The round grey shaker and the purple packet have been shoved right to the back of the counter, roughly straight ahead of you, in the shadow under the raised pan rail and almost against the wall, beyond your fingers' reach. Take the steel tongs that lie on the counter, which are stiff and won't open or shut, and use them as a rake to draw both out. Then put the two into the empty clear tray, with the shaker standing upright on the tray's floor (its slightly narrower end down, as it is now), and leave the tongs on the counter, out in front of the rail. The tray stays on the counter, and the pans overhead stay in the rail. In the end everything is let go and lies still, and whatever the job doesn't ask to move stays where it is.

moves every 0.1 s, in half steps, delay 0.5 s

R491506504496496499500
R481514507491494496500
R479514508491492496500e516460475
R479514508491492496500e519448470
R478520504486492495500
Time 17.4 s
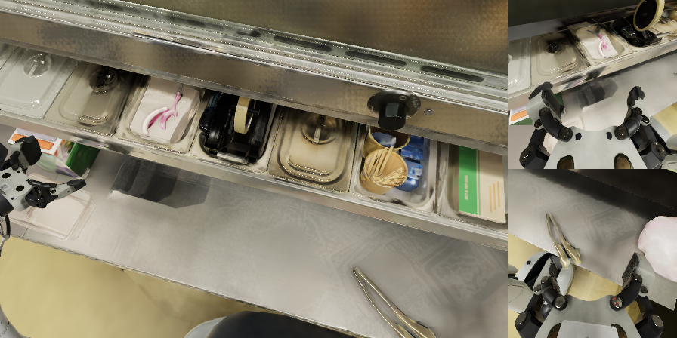C566 R615678237489560579599497516121e577677137 L409641321559528576579498439120e387683224

R475518509486490495500
R474518511488490495500e527464491
R477514508491492496500e522462490
R476518504489492497500
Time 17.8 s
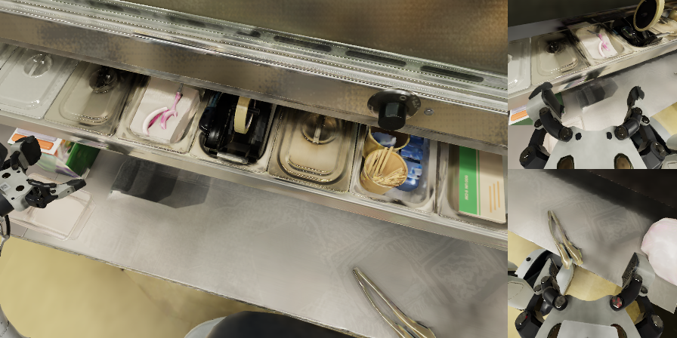C566 R612680239487563576598496520121e579674135 L409641321559528576579498439120e387683224

R477516508489492497500
R475516509489490497500
R475518509488490495500
R479516508491492496500e526472505
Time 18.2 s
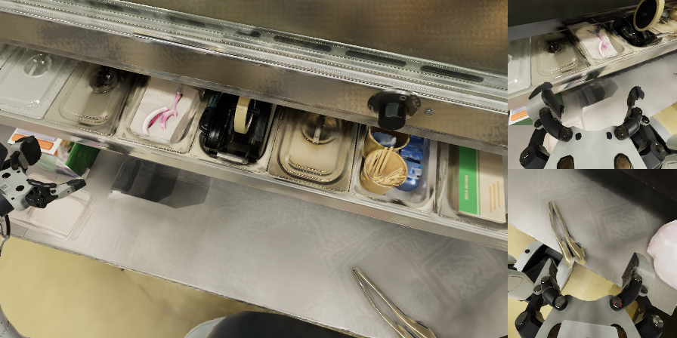C566 R607683240485570570596494526121e584667133 L409641321559528576579498439120e387683224

R477514508489490497500e528470505
R477516506488490495500
R475518509488490495500
R475518509489492497500
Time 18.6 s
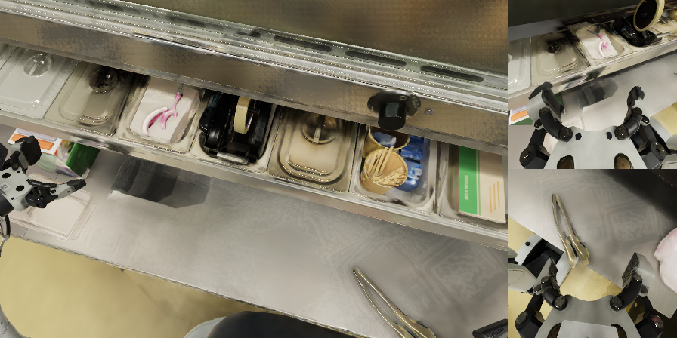C566 R603686242483575564595494532121e588663134 L409641321559528576579498439120e387683224

R477514508491492496500
R477514506489492497500
R477516506489490497500
R475518509488490495500
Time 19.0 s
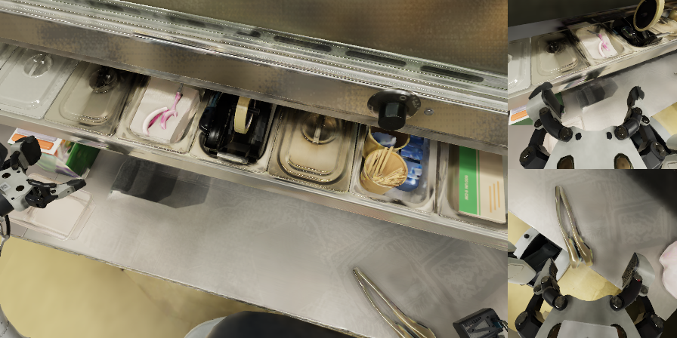C566 R599689244482580557592494538121e594659135 L409641321559528576579498439120e387683224

R475518509488490495500e538466527
R477514506491490496500e531468525
R481514505491492496500
R479514508491492496500
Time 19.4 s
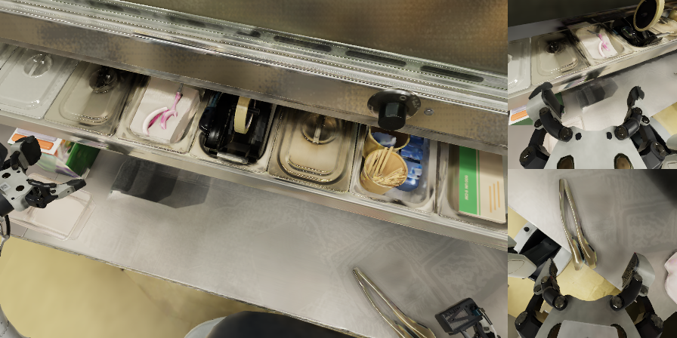C566 R595692245481584550590495543121e600655139 L409641321559528576579498439120e387683224

R479516506489492497500
R483514505491492496500
R485512506491494498500
R487512506493496498500
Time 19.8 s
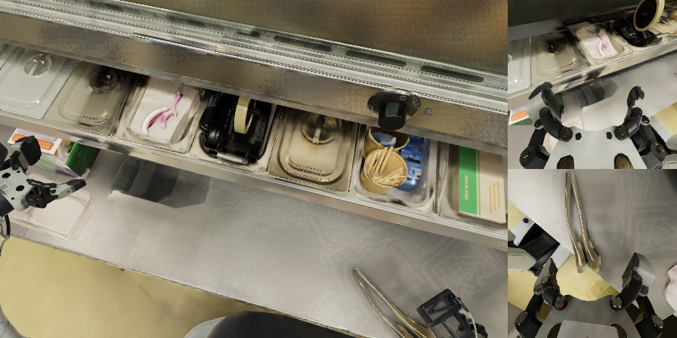C566 R591695247481588543587495548121e606650144 L409641321559528576579498439120e387683224

R490510503493496498500
R490508503496496499500
R490508503496496499500
R490508503495496497500
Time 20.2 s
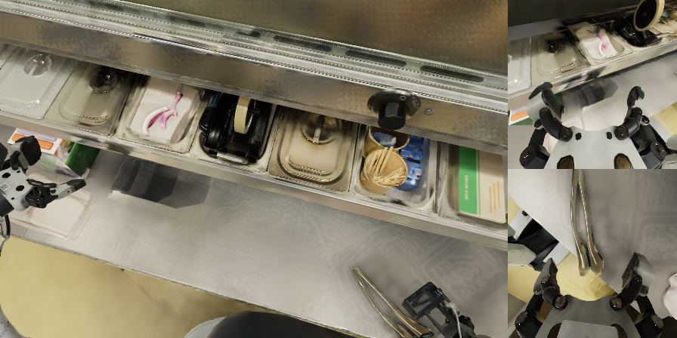C566 R587697249481591537585496553121e611647150 L409641321559528576579498439120e387683224

R492508502495496497500
R492508502496496499500
R494506502496498499500
R494506502496498499500
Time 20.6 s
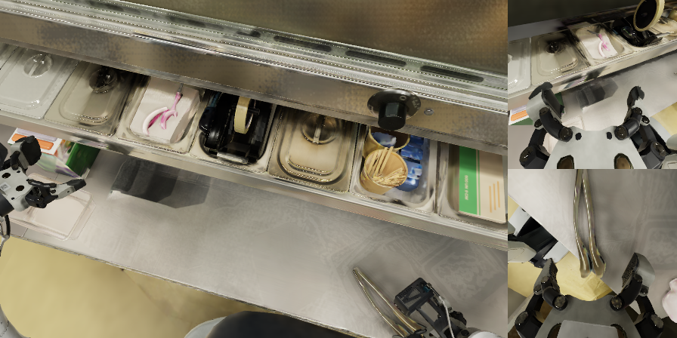C566 R585699249482593533583497555121e614645154 L409641321559528576579498439120e387683224

R494506502
R494506502496498499500
R494504502
R494506502496498499500
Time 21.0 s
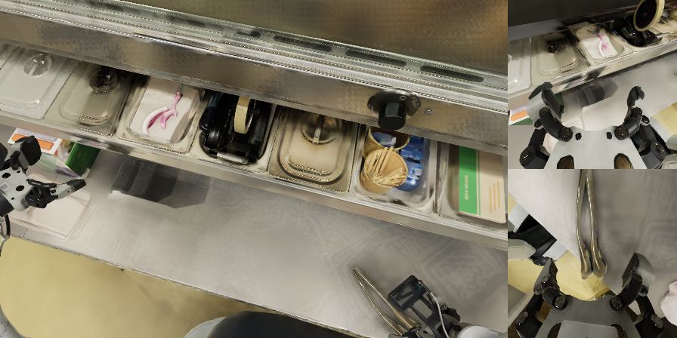C566 R583700250482594530582497557121e616643158 L409641321559528576579498439120e387683224

R494506502
R494506502496496499500
R494506502
R494506502
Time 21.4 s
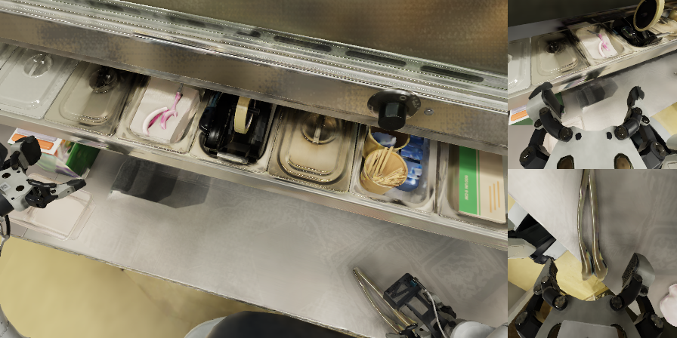C566 R582701251483595528581498558121e617642161 L409641321559528576579498439120e387683224

R494506502496498499500
R496504501
hold
hold
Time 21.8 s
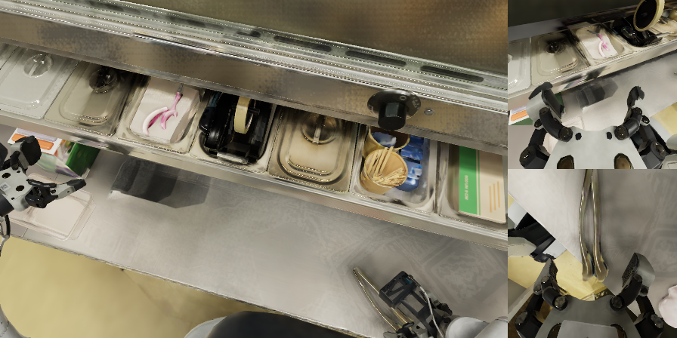C566 R581701251483595525580499560121e619640163 L409641321559528576579498439120e387683224

hold
hold
hold
R500512500500500500463
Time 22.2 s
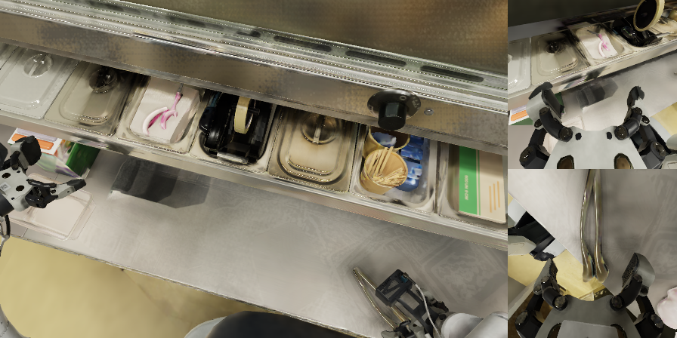C566 R580702252483596523579499561121e620639166 L409641321559528576579498439120e387683224

R500524500500500500463
R500518500500500500475
R500518500500500500493
R501520502
R498524501
R498520501
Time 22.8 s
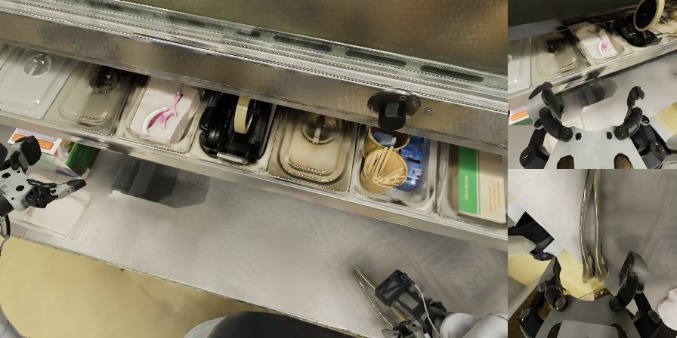C566 R580704252483596523579499561100e620639166 L409641321559528576579498439120e387683224

R500518500
R500516500
R500516500
R500514500
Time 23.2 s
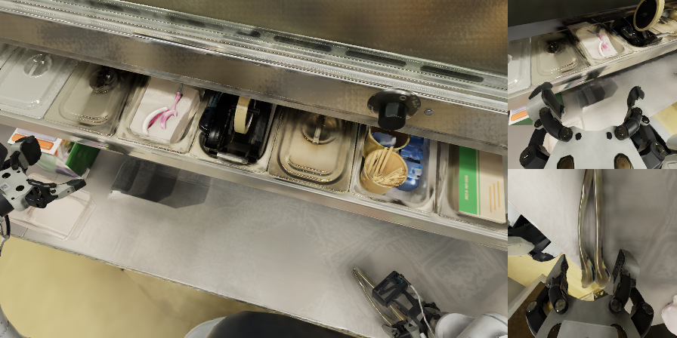C566 R580708252483596523579499561085e620639166 L409641321559528576579498439120e387683224

R500510500
R499506502500500500460
R499502502500500500460
R501500502502500499460
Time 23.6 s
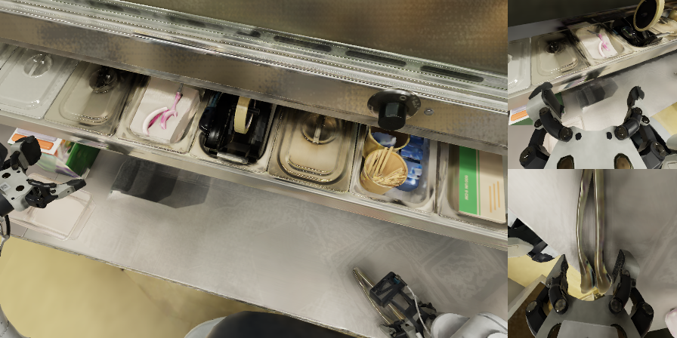C566 R580711252483596523579499561085e620639167 L409641321559528576579498439120e387683224

R500500500502500501460
R500500500501500502460
R500500500500500500460
hold
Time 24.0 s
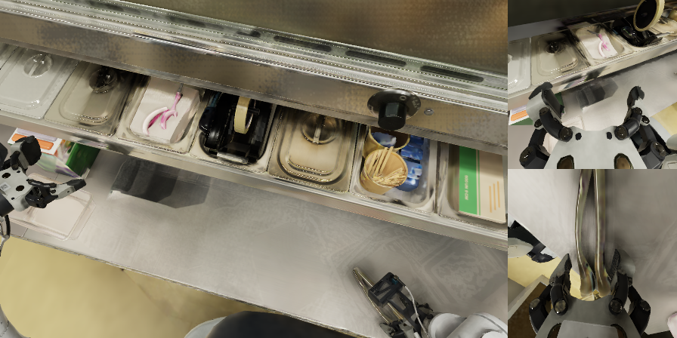C566 R580713252483596523579500561065e620639168 L409641321559528576579498439120e387683224

R500492500
R499484498
R499472502
R499464504502500501460
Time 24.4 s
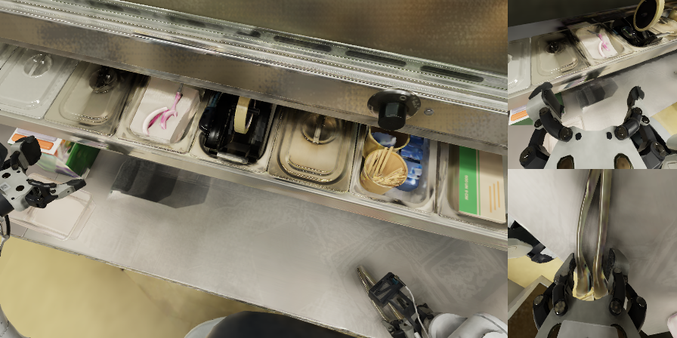C566 R580713252483596523579499561056e620639167 L409641321559528576579498439120e387683224

R501476504502500499463
R501488504502500499482
R500500500
hold
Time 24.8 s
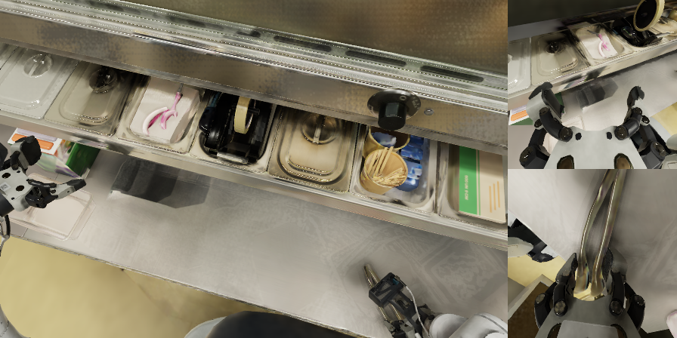C566 R580712251483596523579500561043e620639167 L409641321559528576579498439120e387683224

hold
hold
hold
R500492500498502501540
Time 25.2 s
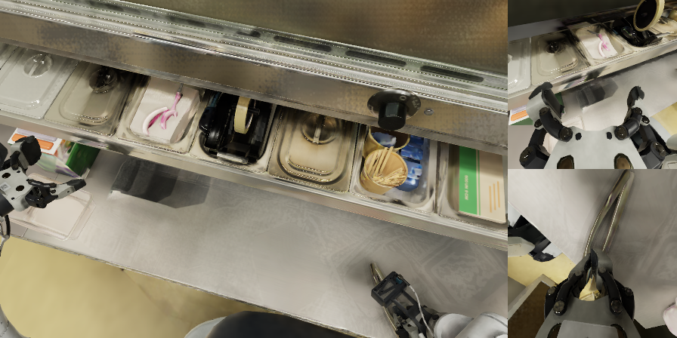C566 R580708251483596523579500561000e620639166 L409641321559528576579498439120e387683224

R500488500498502501540
R502484506497508503540
R502484508495512505540
R507488511493514506530
R506492509493516506517
R506494509495514503505
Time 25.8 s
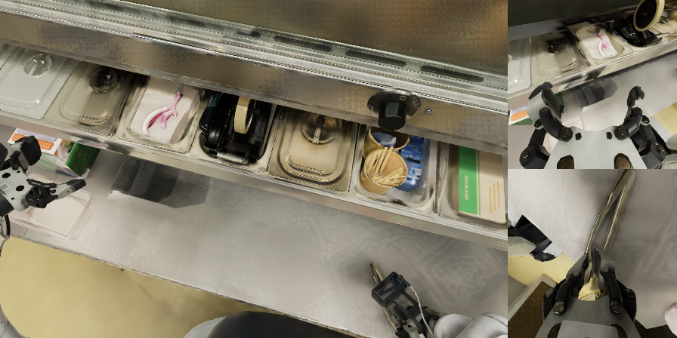C566 R580708251482596522580501560019e620639166 L409641321559528576579498439120e387683224

R504494507493514506500
R504494509491516506500
R506496509493512504500
R506494507495512505500
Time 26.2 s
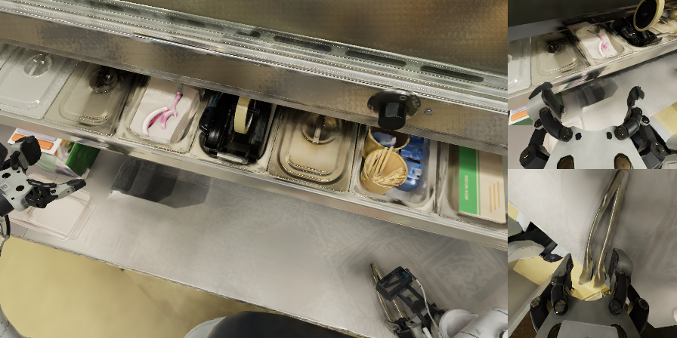C566 R580706252480596520585507553069e620638168 L409641321559528576579498439120e387683224

R506494507493516506500
R506494509493514506500
R504496507497506503500
R503498503
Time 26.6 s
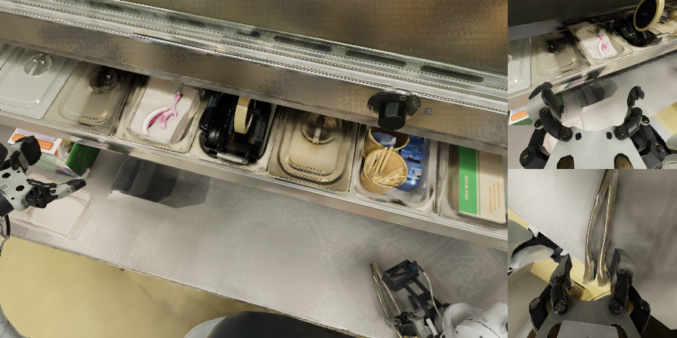C566 R580705253478596516589514543071e621637171 L409641321559528576579498439120e387683224

hold
hold
hold
hold
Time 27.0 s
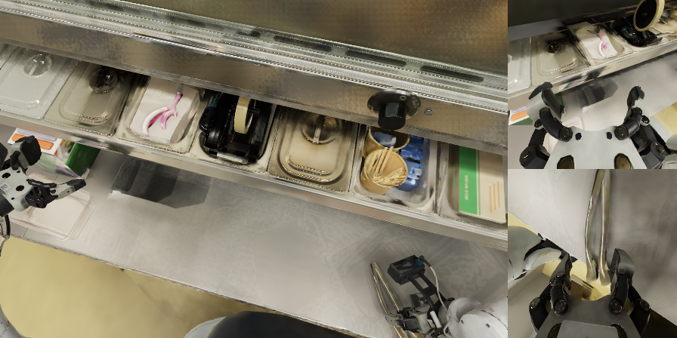C566 R581705254475596514592519534071e621636172 L409641321559528576579498439120e387683224

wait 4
R499502502
R499504504
R497506505
R497508503
R497508503500502500500
R499508502
R498508501
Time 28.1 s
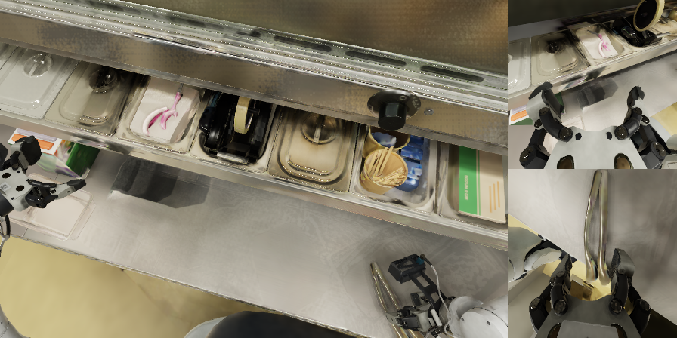C566 R581704254475596514592519534071e622636173 L409641321559528576579498439120e387683224

R499510498
R499510498
R499510498
R499510498
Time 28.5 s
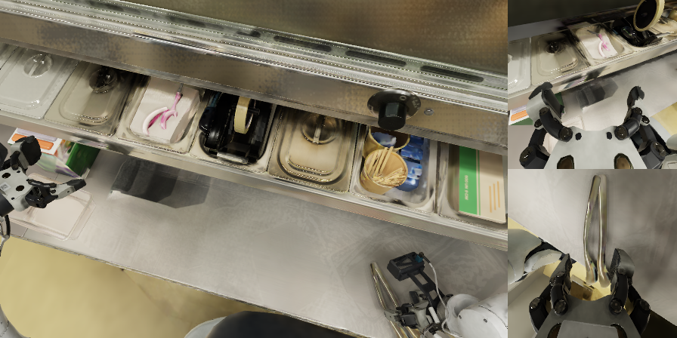C566 R581705255475596515593519533071e622636174 L409641321559528576579498439120e387683224

R499508498
R499508498
R500510500
R499510498
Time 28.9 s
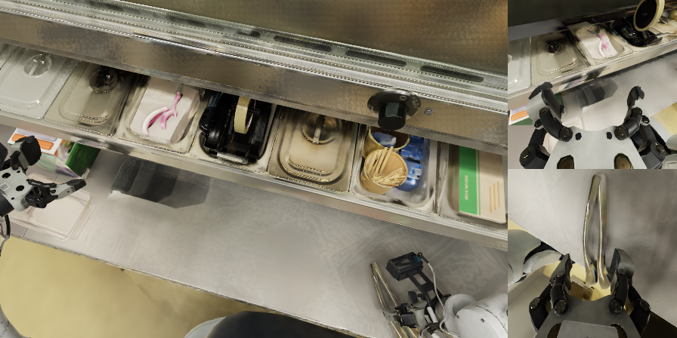C566 R580706255475596515593519533071e622636174 L409641321559528576579498439120e387683224

R499510498
R499510498
R499508498
R499508498
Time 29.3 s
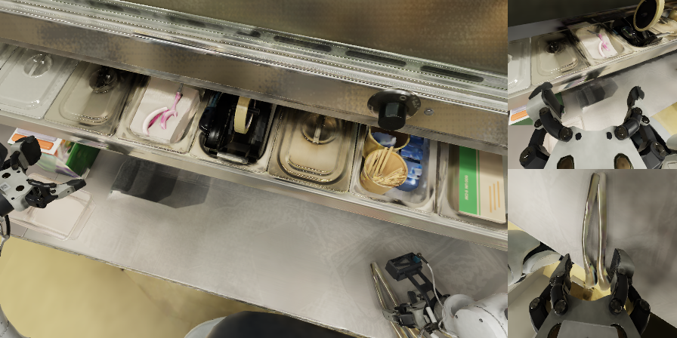C566 R581707255475596515593519533071e622636174 L409641321559528576579498439120e387683224

R499510498
R499512498
R498508499
R498506499
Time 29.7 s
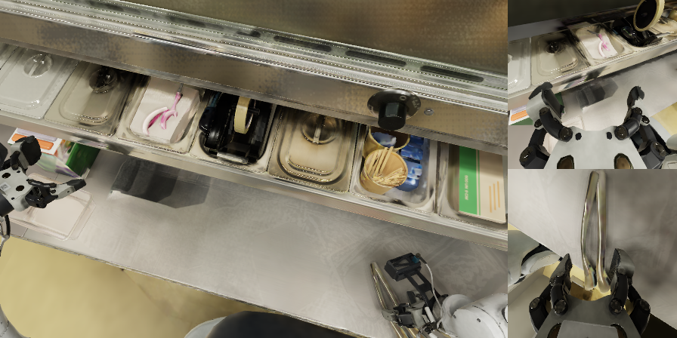C566 R581709255475596515593519533071e622636175 L409641321559528576579498439120e387683224

R499506498
R499508498
R499508498
R499506498
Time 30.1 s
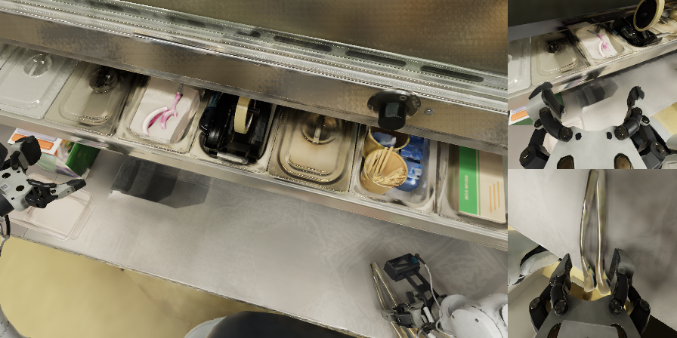C566 R581710255475596515593519533071e622636175 L409641321559528576579498439120e387683224

R499506498
R499506498
R499506498
R499506498
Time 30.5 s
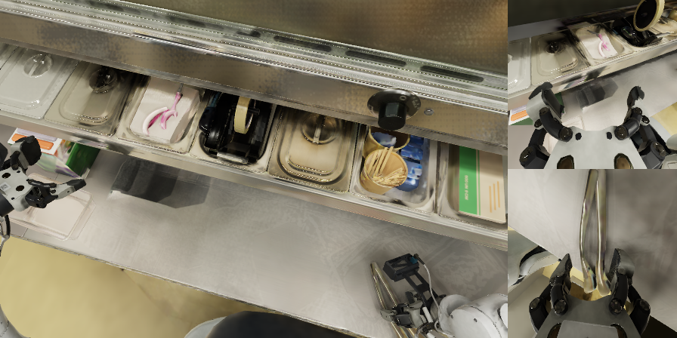C566 R581711255475596515593519533071e622636175 L409641321559528576579498439120e387683224

R499506498
R499506498500500500494
R499504498500500500494
R499504498500500500488
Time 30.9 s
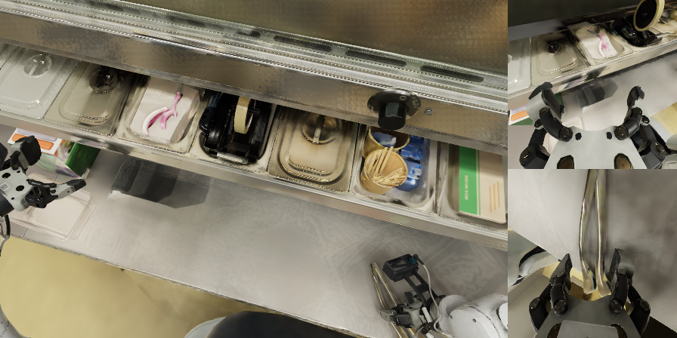C566 R581711255475596515593519533071e622636175 L409641321559528576579498439120e387683224

R498504499500500500488
R498502499500500500488
R498502499500500500488
R499500498500500500488
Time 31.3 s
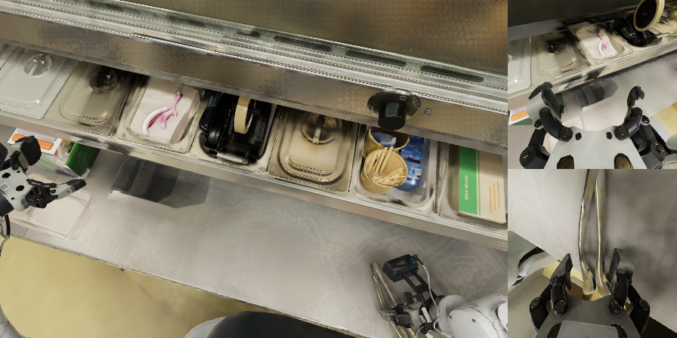C566 R581712255475596515593519533068e622636175 L409641321559528576579498439120e387683224

R500500500500500500488
R500500500500500500488
R500502500498500501488
R499502498498500501488
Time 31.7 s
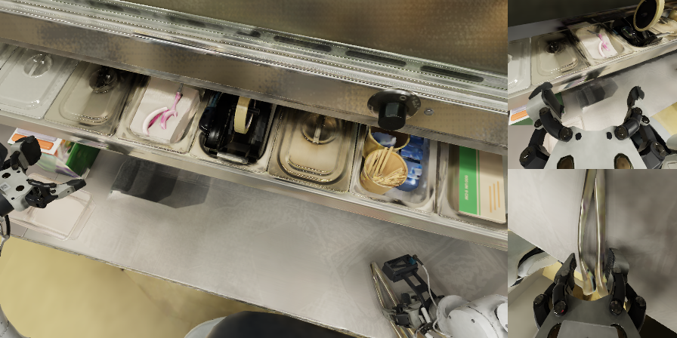C566 R581712255476596515593519532053e622636175 L409641321559528576579498439120e387683224

R501502498500500500494
R500500500500500500494
R500500500500500500494
R500500500500500500504
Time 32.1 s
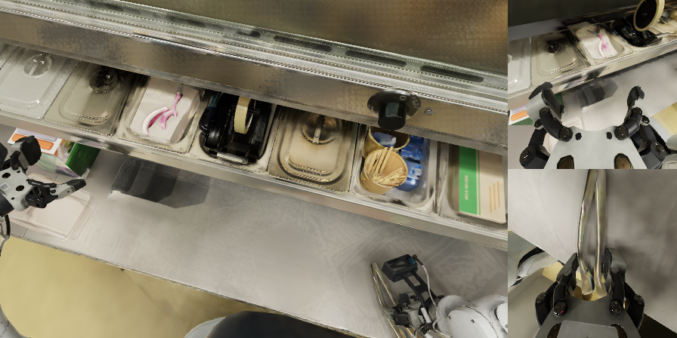C566 R580712255475596515593519533046e622636175 L409641321559528576579498439120e387683224

hold
R499500502
R497500503500504500500
R495500505
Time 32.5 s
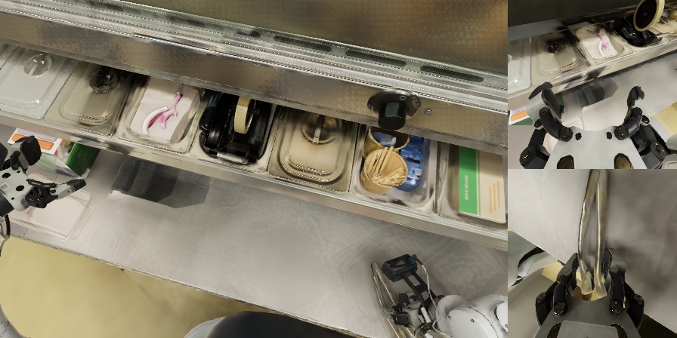C566 R580712256475596515593519533046e622636176 L409641321559528576579498439120e387683224

R493500506500504500500
R493500506
R493502506500502500500
R493502504
R495502503500504500500
R495502503
R500500500
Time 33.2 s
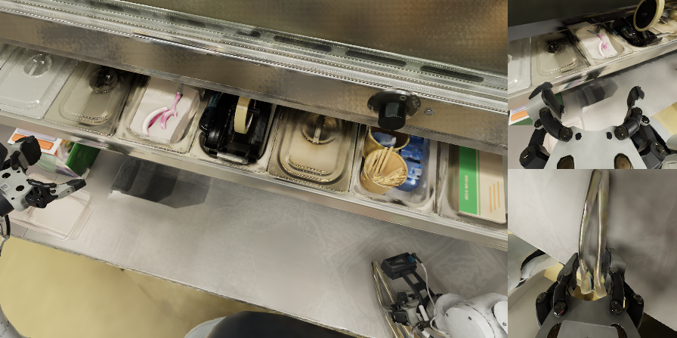C566 R579712257476596516593519530044e622635177 L409641321559528576579498439120e387683224

R500500500
R500500500500500500504
hold
R499498502
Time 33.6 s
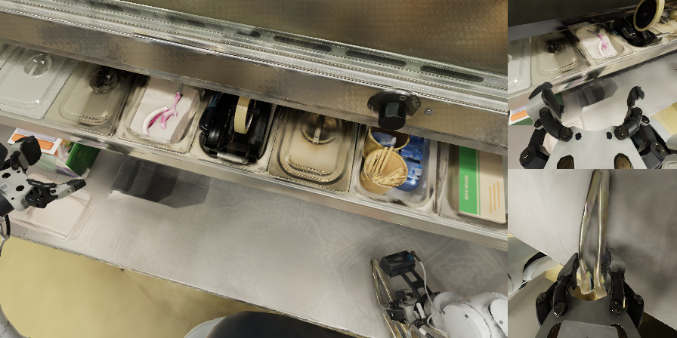C566 R578712258476596517594518528044e622635178 L409641321559528576579498439120e387683224

R497496503500504500500
R495496505
R495494505
R494494508500502500500
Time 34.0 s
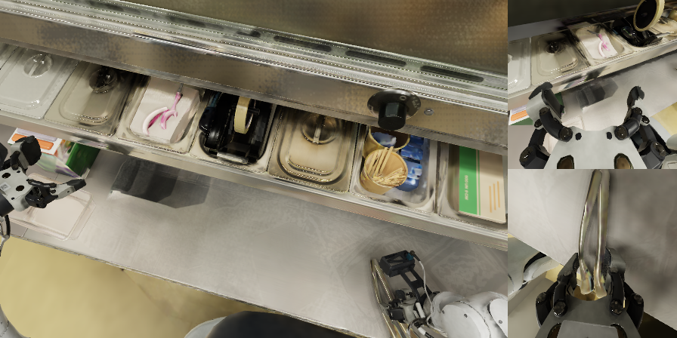C566 R578712258476596517594518528044e622635178 L409641321559528576579498439120e387683224

R494496508500504500500
R494496508
R494498508502504499504
R494498508
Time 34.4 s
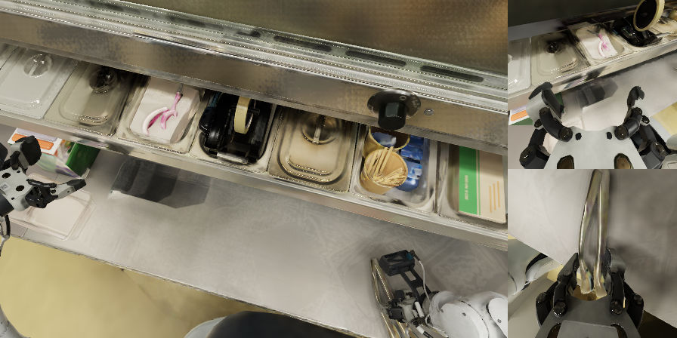C566 R578712258477596517595519526044e623635179 L409641321559528576579498439120e387683224

R493498506500504500504
R493500504500504500504
R493500504500502500504
R493500504500502500504
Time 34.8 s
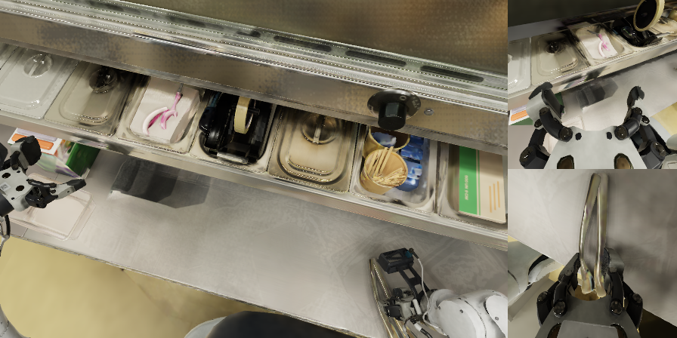C566 R577711259477596517595519524039e623634180 L409641321559528576579498439120e387683224

R493500504500502500504
R493500504500502500504
R493500504500504500504
R491500504500504500504
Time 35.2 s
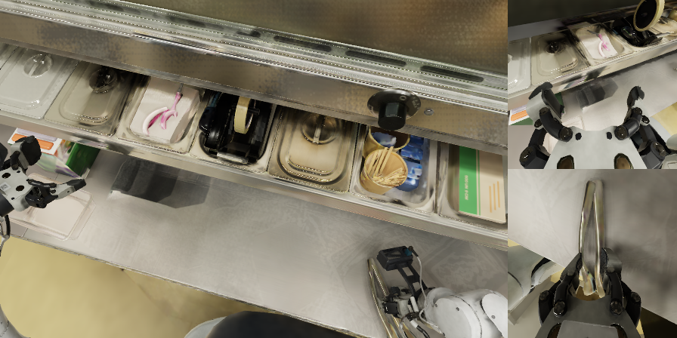C566 R576711260478596518596518521031e623634181 L409641321559528576579498439120e387683224

R491498504501502502504
R491498504501502502504
R493500506500504500504
R494500508500504500504
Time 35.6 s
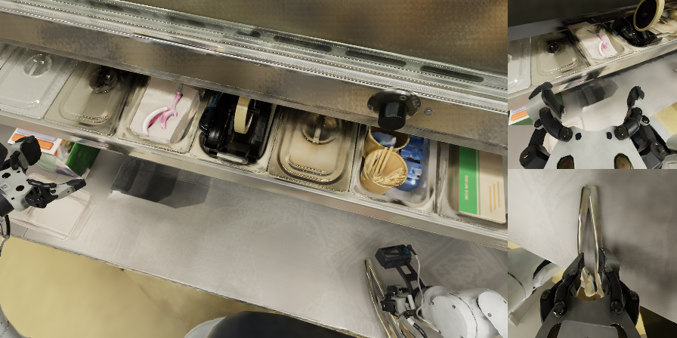C566 R575711261479596519597518519024e623633183 L409641321559528576579498439120e387683224

R493498506500502500504
R495498505500504500504
R495498505500504500504
R495498505500502500504
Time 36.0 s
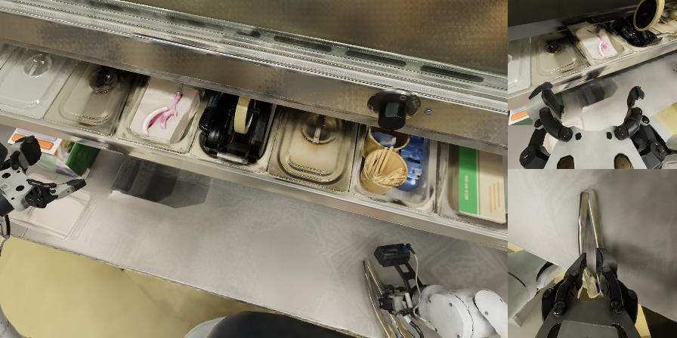C566 R574711262479596519597518516016e623633184 L409641321559528576579498439120e387683224

R493498506500502500504
R494500508502504499504
R494500508502504499504
R493498504500504500504
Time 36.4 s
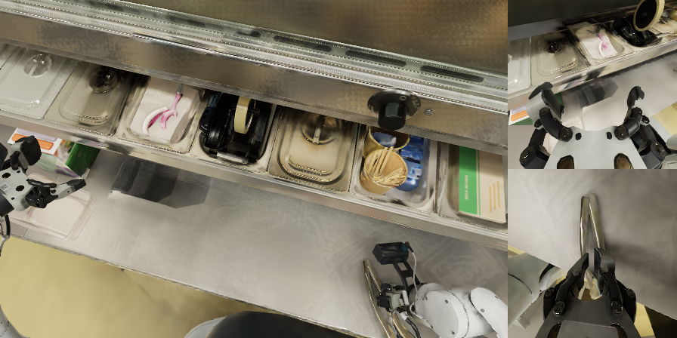C566 R573711263479596519597519513008e623632185 L409641321559528576579498439120e387683224

R493498506500504500500
R493498506500504500500
R493498506500504500500
R493498506500504500500
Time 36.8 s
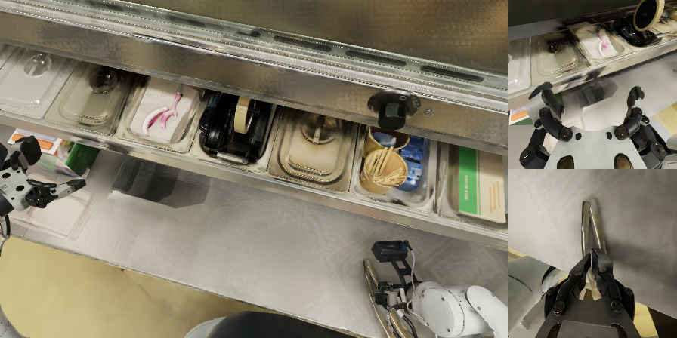C566 R572711264480596520598518511001e623632187 L409641321559528576579498439120e387683224

R493500506500504500500
R493500506502504501500
R493498506502504501500
R493498504500504500500
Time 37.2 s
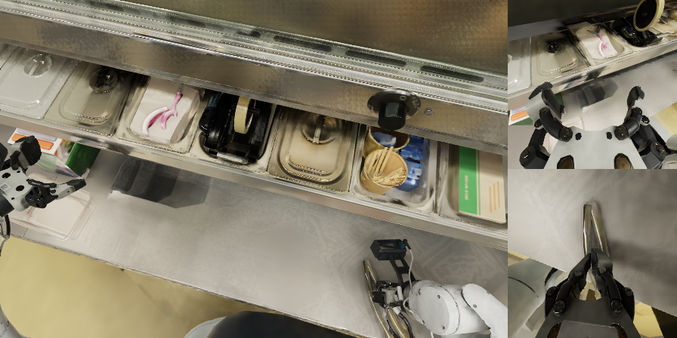C566 R571711265481596520598518508000e623632188 L409641321559528576579498439120e387683224

R493498506500504500500
R491498506500504500500
R491498506500504500500
R491500504500504500500
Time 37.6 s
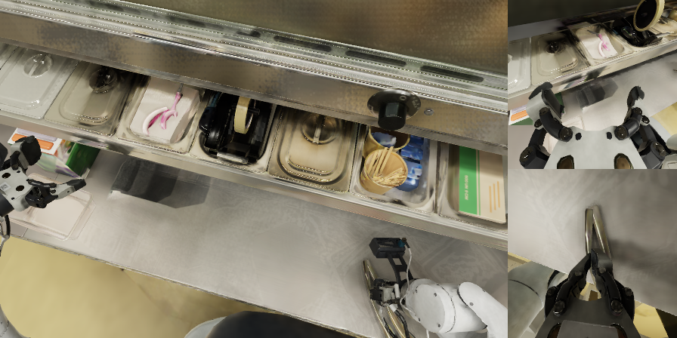C566 R570711266481596521598519505000e623632190 L409641321559528576579498439120e387683224

R493500504500504500500
R493500504500504500500
R493498504
R493498504500504500500
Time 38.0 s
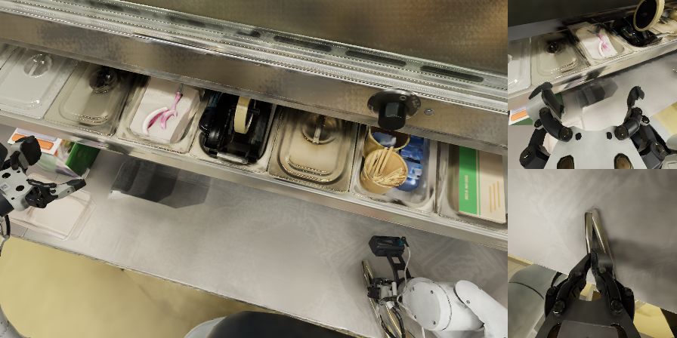C566 R568711267482596522598518501000e623631191 L409641321559528576579498439120e387683224

R493498506
R493500506502504499500
R493500506502506499500
R490500503
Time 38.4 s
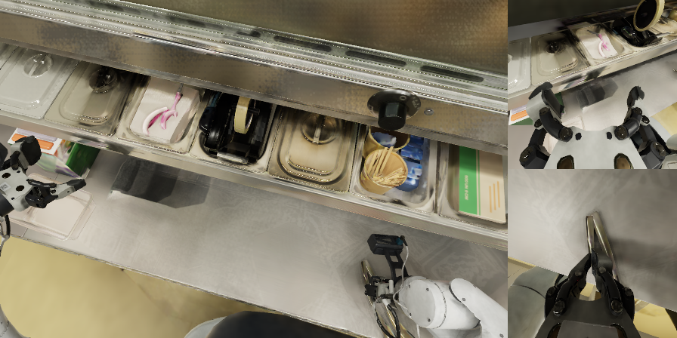C566 R567711267483596522598518498000e623631193 L409641321559528576579498439120e387683224

R491498504500504500500e499488511
R493498504e499486513
R495496505500504500500
R493498506500506500500
